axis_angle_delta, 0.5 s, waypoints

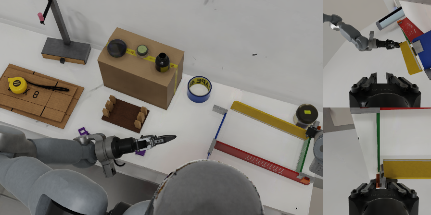R 571 -287 111, 59 0 -81, 8 100 5, 21. L 357 142 172, 40 -88 26, 53 -1 -85, 24. Camera -80 18 1300, 42 15 -90, 34 -94 0

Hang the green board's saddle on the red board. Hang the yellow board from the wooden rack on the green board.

right position: 0.0 -0.1 -1.7; rotation: -0.03 -0.08 1.00 1.1; gripper: 0.0
left rotation: 0.45 -0.41 0.79 0.1; gripper: 2.4
